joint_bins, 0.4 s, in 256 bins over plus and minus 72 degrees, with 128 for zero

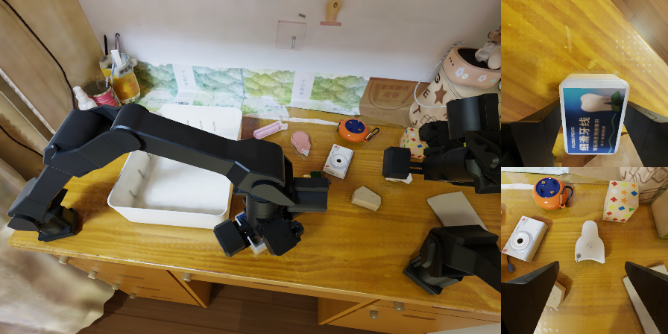R joints -41 40 27 -45 6 9, 198 -382 95, 55 -1 -84, -1 -100 0, 82. L joints -19 136 111 -65 0 56, 38 -54 19, 0 0 -100, -63 78 0, 58. Camera -186 -62 566, 59 8 -81, 13 -99 0

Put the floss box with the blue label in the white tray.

128 128 128 128 128 128 242 128 126 138 116 128 128 50
